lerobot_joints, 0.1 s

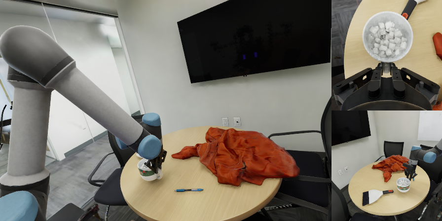R joints -204 -67 126 -149 -75 -101, 502 -8 93, 9 24 -97, 97 -24 3, 16. Camera -19 -514 561, 79 56 -25, 52 -82 -23
{"j1.pos": -204.1, "j2.pos": -66.7, "j3.pos": 126.4, "j4.pos": -148.6, "j5.pos": -75.0, "j6.pos": -100.6, "grip.pos": 19}

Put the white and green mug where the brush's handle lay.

{"j1.pos": -201.1, "j2.pos": -69.7, "j3.pos": 133.9, "j4.pos": -153.9, "j5.pos": -75.0, "j6.pos": -97.6, "grip.pos": 0}
